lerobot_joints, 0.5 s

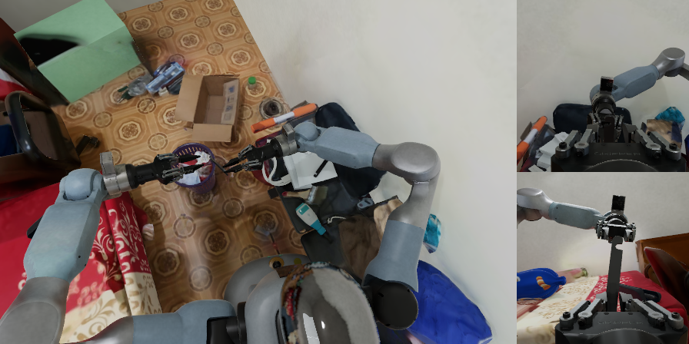R joints -137 -62 86 82 112 22 -61, 438 142 416, -28 96 6, 95 28 -15, 18. L joints 71 36 -24 -95 -115 -4 74, 441 213 500, 19 -95 -24, -93 -25 25, 33. Camera 116 87 1230, 34 -5 -94, -16 -99 0
{"right_j1.pos": -137.5, "right_j2.pos": -61.5, "right_j3.pos": 86.2, "right_j4.pos": 82.3, "right_j5.pos": 111.5, "right_j6.pos": 22.2, "right_j7.pos": -60.7, "right_grip.pos": 17, "left_j1.pos": 71.2, "left_j2.pos": 35.8, "left_j3.pos": -24.0, "left_j4.pos": -94.5, "left_j5.pos": -115.5, "left_j6.pos": -4.1, "left_j7.pos": 73.6, "left_grip.pos": 32}

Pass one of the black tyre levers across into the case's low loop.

{"right_j1.pos": -137.4, "right_j2.pos": -61.5, "right_j3.pos": 86.2, "right_j4.pos": 82.3, "right_j5.pos": 111.5, "right_j6.pos": 22.2, "right_j7.pos": -60.7, "right_grip.pos": 5, "left_j1.pos": 74.4, "left_j2.pos": 35.0, "left_j3.pos": -28.6, "left_j4.pos": -95.6, "left_j5.pos": -114.6, "left_j6.pos": -2.9, "left_j7.pos": 70.8, "left_grip.pos": 33}
